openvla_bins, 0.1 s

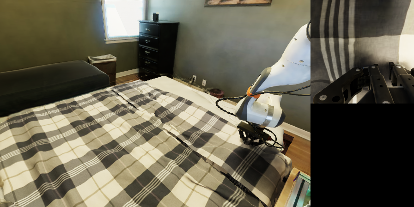R 525 243 869, -5 86 51, -64 -42 64, 18. Camera 721, 4 -85 -52

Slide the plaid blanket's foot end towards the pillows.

130 125 129 128 128 128 152
